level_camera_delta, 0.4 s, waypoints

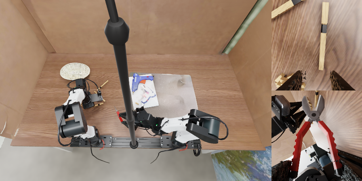R -93 864 291, -88 38 28, 23 87 -44, 58. L -325 929 422, -5 98 17, 35 18 -92, 35. Camera 991, -1 87 49, 100 1 0

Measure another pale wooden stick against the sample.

R500500500500500500498 L506547507478503495500
